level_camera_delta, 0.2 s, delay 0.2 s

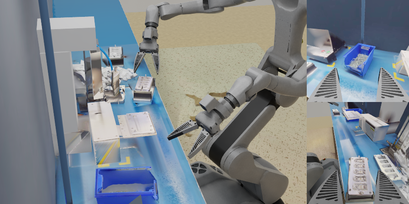R -37 1026 1997, -10 67 -74, -99 0 14, 110. L 97 957 1268, -75 46 -48, -53 1 85, 119. Base. Camera 1143, 0 52 86, 100 0 0

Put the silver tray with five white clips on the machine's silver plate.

R498534471501498499491 L500500500 B500500500
